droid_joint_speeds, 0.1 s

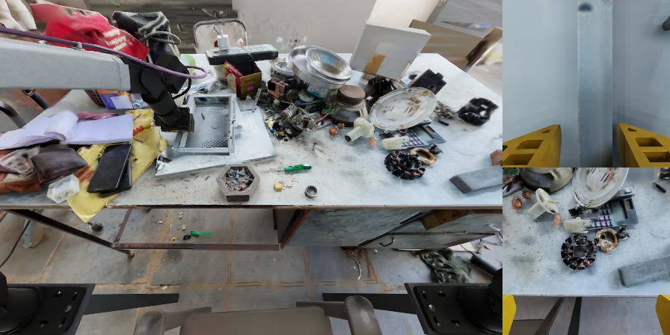R joints -13 77 99 -82 -7 -12, 280 -478 312, 51 0 -86, 1 -100 0, 93. L joints -27 130 101 -42 -11 -27, 468 224 31, 38 2 -93, 2 -100 -1, 35. Camera 23 -3 440, 58 0 -82, 0 -100 0

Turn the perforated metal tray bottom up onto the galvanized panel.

[0.00, 0.00, 0.00, 0.00, 0.00, 0.00, 0.00, -0.03, -0.19, 0.14, -0.35, -0.02, -0.02, 0.55]
